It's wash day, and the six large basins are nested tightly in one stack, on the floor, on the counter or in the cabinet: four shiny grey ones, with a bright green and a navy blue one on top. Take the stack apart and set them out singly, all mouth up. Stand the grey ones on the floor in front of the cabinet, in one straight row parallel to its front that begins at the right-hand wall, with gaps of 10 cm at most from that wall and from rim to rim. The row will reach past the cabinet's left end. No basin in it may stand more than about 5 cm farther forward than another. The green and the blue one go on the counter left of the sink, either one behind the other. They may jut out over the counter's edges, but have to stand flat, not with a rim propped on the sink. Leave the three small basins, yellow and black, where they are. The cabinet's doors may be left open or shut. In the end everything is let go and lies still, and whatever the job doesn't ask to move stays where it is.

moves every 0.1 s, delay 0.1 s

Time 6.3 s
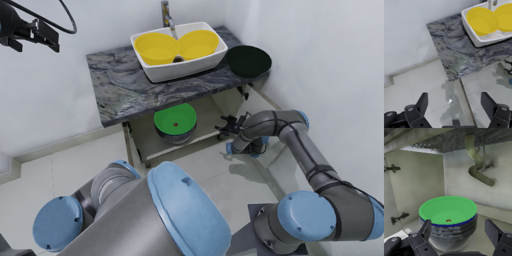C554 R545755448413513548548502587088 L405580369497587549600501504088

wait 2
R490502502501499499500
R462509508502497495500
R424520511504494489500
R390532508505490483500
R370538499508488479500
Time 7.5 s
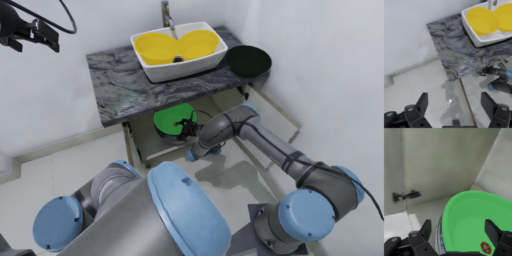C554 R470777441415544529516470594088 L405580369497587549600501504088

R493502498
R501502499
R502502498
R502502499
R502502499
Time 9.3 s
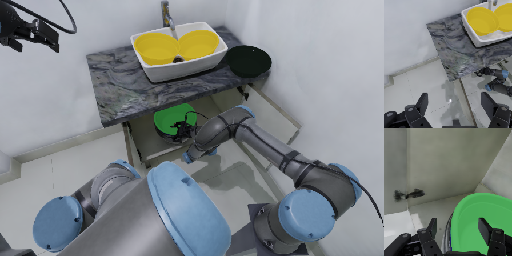C554 R468780441415544527516472595055 L405580369497587549600501504088

R500508500497500501487
R500504500498500501460
R500500500500500500460
R500499501500500500460
R500500499500500500475
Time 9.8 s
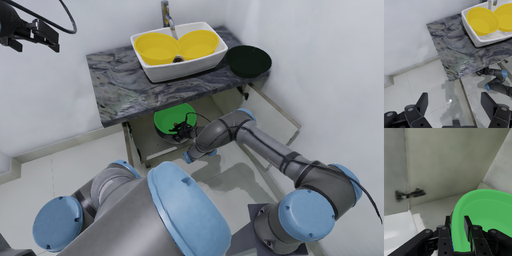C554 R469782441414544526516474595020 L405580369497587549600501504088

R500500500500500500481
R499499500500500500481
R500499500500500500481
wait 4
R499493501
R499486500
R500476500
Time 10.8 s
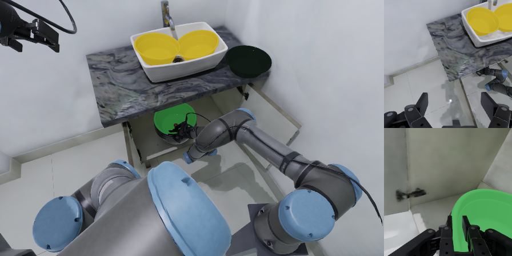C554 R469781441414544526516474595020 L405580369497587549600501504088

R500470499
R499478500
R499490501
hold
hold
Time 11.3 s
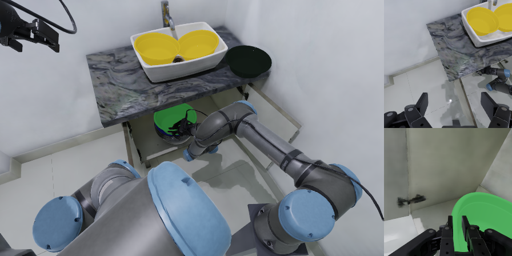C554 R469773441414544526516474595018 L405580369497587549600501504088

hold
hold
R500495499
R500490499
R499485500
R498484502
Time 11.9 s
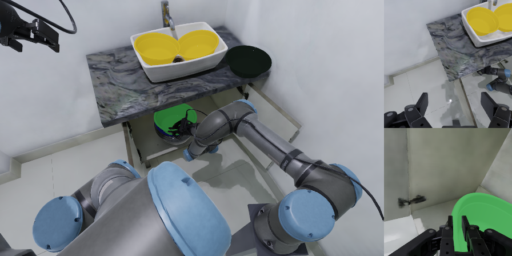C554 R469771440414544526516474595018 L405580369497587549600501504088

R499489501
R499494501
R499497501
R499497501
R499497501
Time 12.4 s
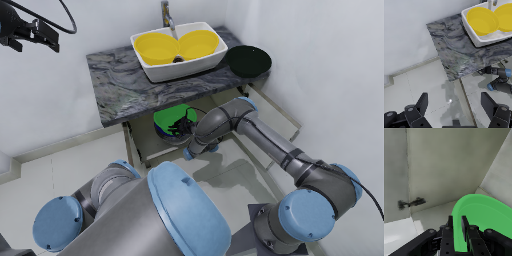C554 R469769440414544526516474595017 L405580369497587549600501504088

R499497501
R499497501
R499497501
R499498501
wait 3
R495502502501504500490
R491504503502507499490
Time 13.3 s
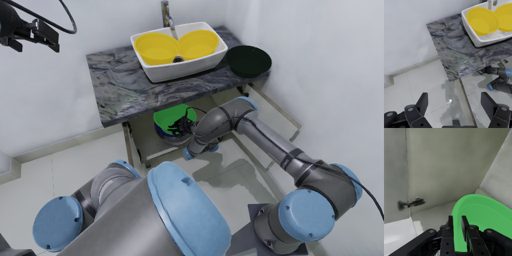C554 R468768441414544527517473595017 L405580369497587549600501504088

R492505501501507499490
R495507500501506499490
R495508500501506500490
R494509501502506499490
R496509500501505499490
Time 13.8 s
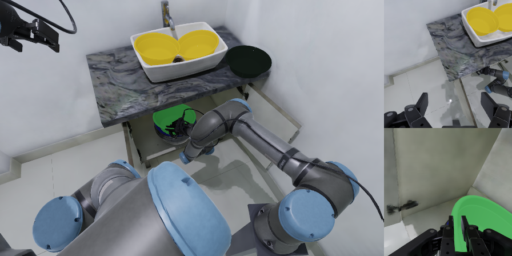C554 R464769442418543538527470592016 L405580369497587549600501504088

R497510499502504499490
R498510499502504499490
R498510499502503499490
R499509499
R500509499501502499490
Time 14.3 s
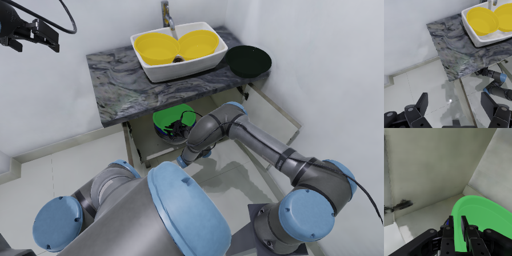C554 R463772442421543543531467589016 L405580369497587549600501504088

R500509499
R501509498501502499490
R501508498
R501508498501501499490
R501507499
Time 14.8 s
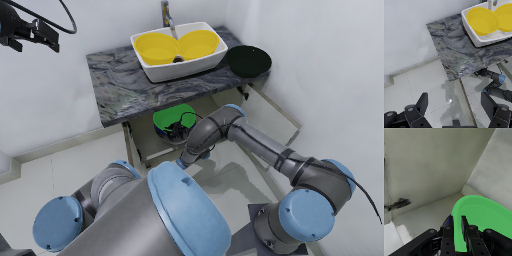C554 R462774442422542546533465588016 L405580369497587549600501504088

R501507499501501499490
R501506499
R501507498
R501506498501501499490
R501507498
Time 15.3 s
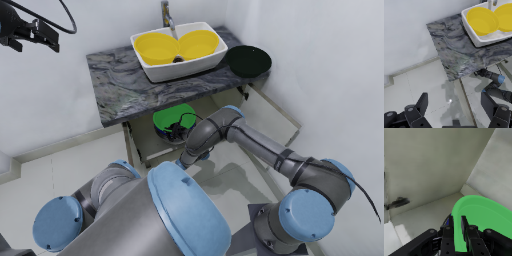C554 R462775443422542547533463587016 L405580369497587549600501504088

R501507498
R501507498
R501506499501501499490
R500507499
R501507499
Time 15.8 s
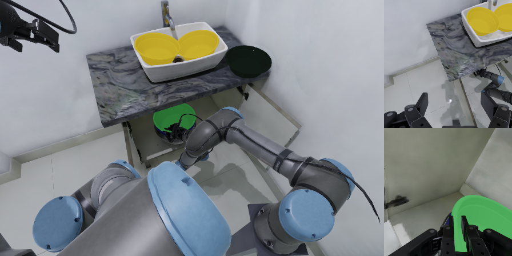C554 R461776443423541549534461586016 L405580369497587549600501504088

R501506498
R502505498
R502504498
R502504498500500499515
R502504498500500499515
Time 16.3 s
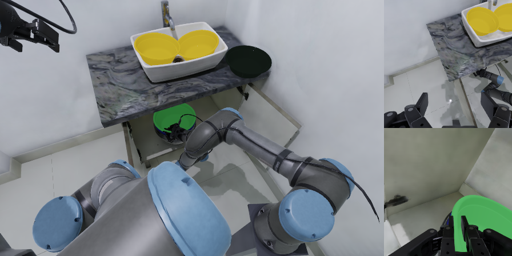C554 R461777443423541549534461586016 L405580369497587549600501504088

R501504498500500499515
R501504499500500500507
R501504499
R502503499
R502502499
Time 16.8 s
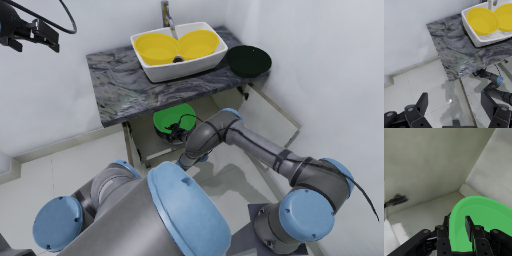C554 R461777442423541549534461585030 L405580369497587549600501504088

R502502499
R502502499
R502502499
R501502499
R501502500
R501502500
R501502499
R502502499
R502502499
R501502499
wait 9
R498503502497500501500
R496507504495500501500
R495510505494500502500
R496510504495500502500
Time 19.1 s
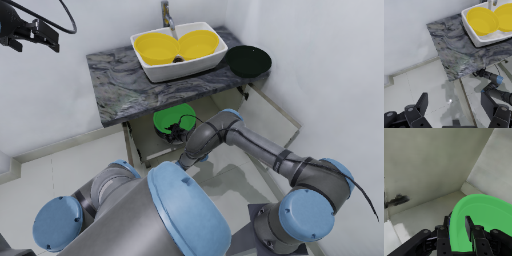C554 R460780443423543548534465587030 L405580369497587549600501504088

R499509503497500501500
R501509503
R501506502
R501503502
R501501501499500500470
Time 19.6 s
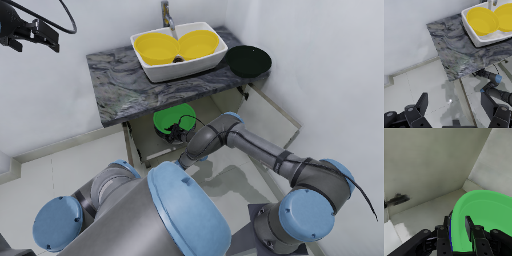C554 R460783444423543546535468588030 L405580369497587549600501504088

R501500501499500500470
R501500501500500500471
R501500501500500500477
R500499501500500500479
R501500500500500500480
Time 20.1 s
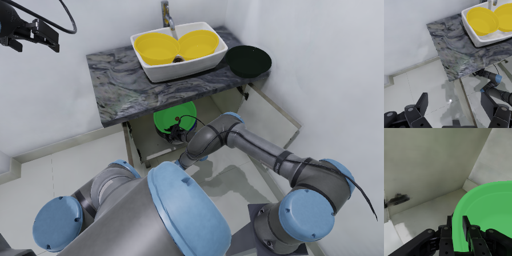C554 R460783444423543546535468588021 L405580369497587549600501504088

R501500500500500500480
hold
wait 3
R500496501
R500491501499500499490
R500484503497500499490
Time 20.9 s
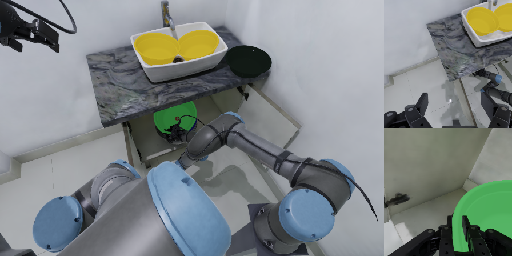C554 R460783444423544546535469588020 L405580369497587549600501504088

R499479504497500500490
R500476505496500502490
R500474505496500502490
R500481505497500502490
R499491503
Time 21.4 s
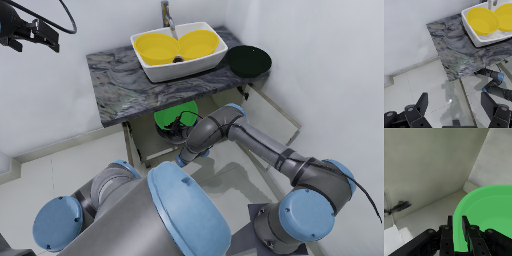C554 R461773445422546543535474590019 L405580369497587549600501504088

R499498502
hold
hold
R499487497497499503490
R499475493493497507490
R498464491490496509490
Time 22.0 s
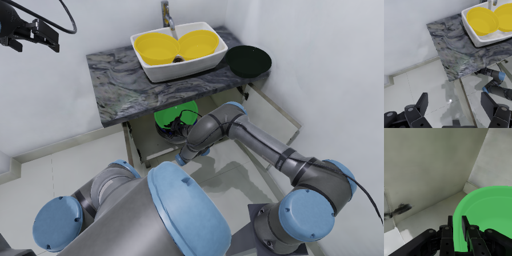C554 R461770444420545540534479592018 L405580369497587549600501504088

R498463492490496510490
R498463492491496509490
R498463491491496510490
R500472489493497507490
R502481488495499504490
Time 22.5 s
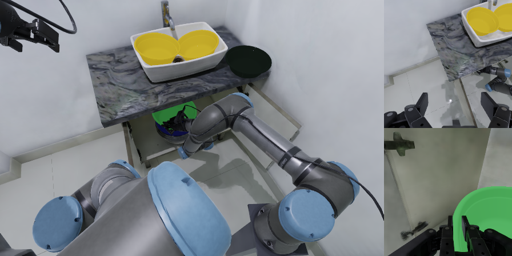C554 R460754439412538528530499595018 L405580369497587549600501504088

R506481477494498502490
R508474467492497503490
R510467455489496504490
R513466452489497505490
R512463450489496504490
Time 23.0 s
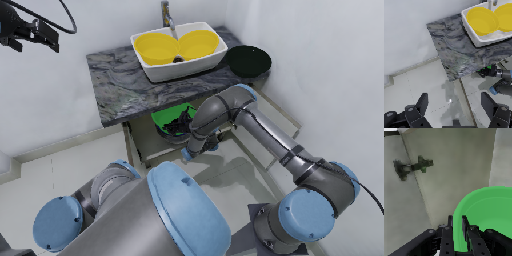C554 R465744423409537520526513596018 L405580369497587549600501504088

R510463450490495503490
R507462450494494501490
R504462449497493500490
R502461449499492499490
R502461449499492498490
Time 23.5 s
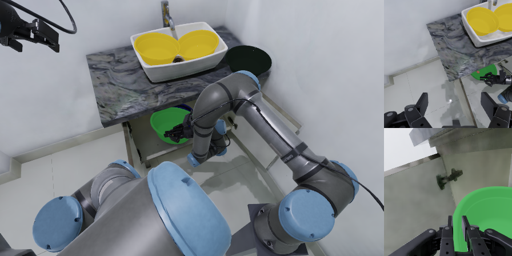C554 R469728400407537507517523596018 L405580369497587549600501504088

R502461450499492498490
R502461449499492498490
R502461449499492499490
R502461449499492498490
R502461450499491498490
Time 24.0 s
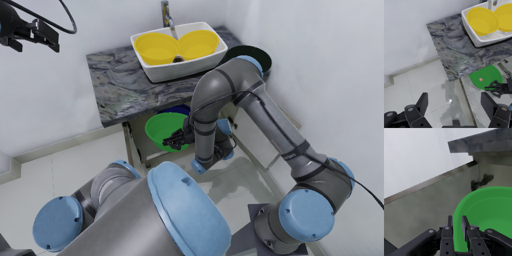C554 R471711376409540495506525597018 L405580369497587549600501504088

R502461449499491498490
R503462449499492499490
R503462449499492498490
R503461450499492498490
R502461450499492498490
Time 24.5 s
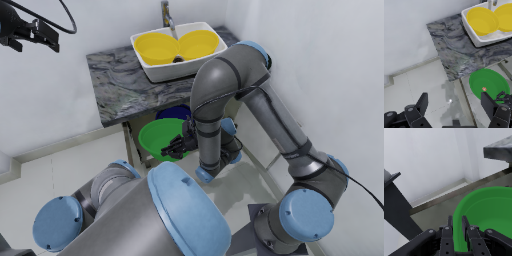C554 R473693353412543482494527596018 L405580369497587549600501504088

R498456456500493499490
R494451463500493499490
R487445478501494499490
R482443487501496499490
R479440496502497499490
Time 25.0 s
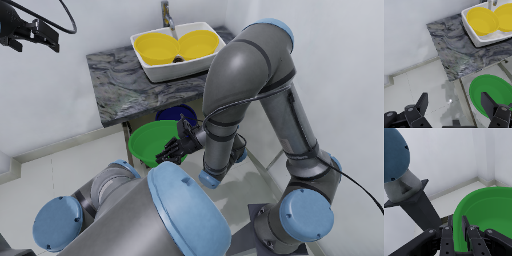C554 R469671339415545474485527595018 L405580369497587549600501504088

R478440497502497500490
R478440500502497500490
R477441499502497500490
R478440499502497500490
R478440499503497500490
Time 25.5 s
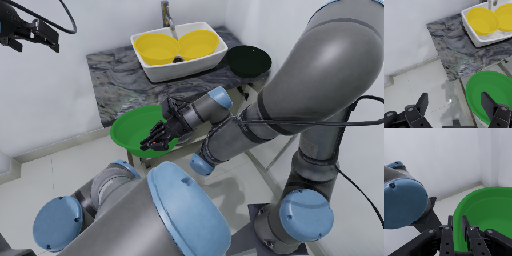C554 R460644338417547471481525595018 L405580369497587549600501504088

R486461499
R494483499
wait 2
R498500501
R491500507
R481499517501502500490
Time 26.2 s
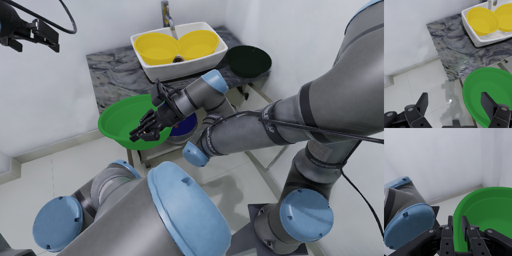C554 R455635338417547471480523595018 L405580369497587549600501504088

R471498526502503500490
R463498535502504499490
R456498542502505499490
R450499549503506499490
R444500555503507500490
